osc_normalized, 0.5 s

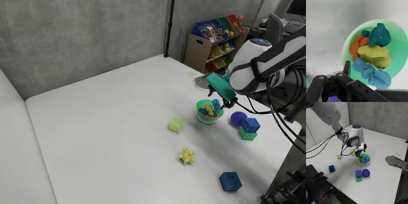R 628 -30 150, 21 -1 -98, 98 3 21, 88. Camera 281 543 655, 65 -38 -67, -47 -88 4

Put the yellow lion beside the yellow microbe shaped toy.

[0.028, -0.004, -0.109, 0.003, 0.001, -0.013, -0.84]
